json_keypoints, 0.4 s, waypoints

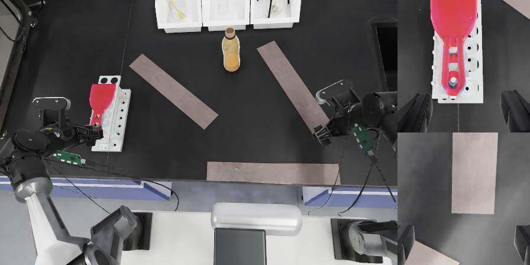R 264 -243 102, 21 12 -97, 49 -87 0, 83. L 229 386 191, 53 0 -85, -1 -100 -1, 55. Camera -20 -9 834, 34 14 -93, 4 -99 -14
{"right": {"points": [238.4, -257.6, 218.1, 238.8, -198.5, 101.6, 289.2, -288.1, 101.8]}, "left": {"points": [166.0, 385.7, 293.1, 228.8, 348.2, 190.7, 229.4, 423.3, 191.2]}}

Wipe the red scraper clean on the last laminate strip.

{"right": {"points": [236.2, -259.5, 215.2, 234.2, -199.7, 99.0, 285.0, -290.5, 97.9]}, "left": {"points": [165.8, 385.7, 293.2, 228.5, 348.0, 190.8, 229.1, 423.8, 191.4]}}
